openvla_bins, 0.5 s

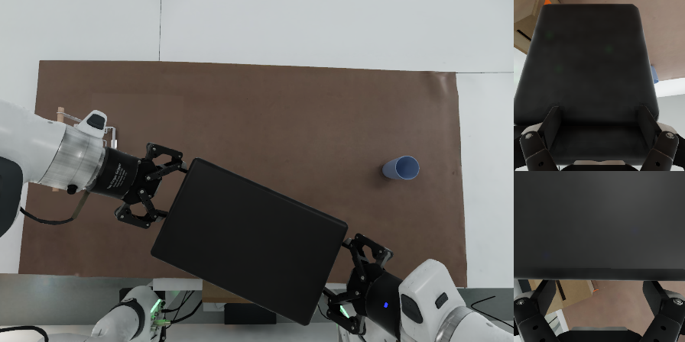R 137 180 466, -46 -11 88, 39 -91 9, 88. L -145 50 480, 63 34 70, 40 -91 7, 88. Camera 878, 0 -9 -100

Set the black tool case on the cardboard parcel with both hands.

131 152 126 129 128 118 255 127 160 125 128 127 119 254
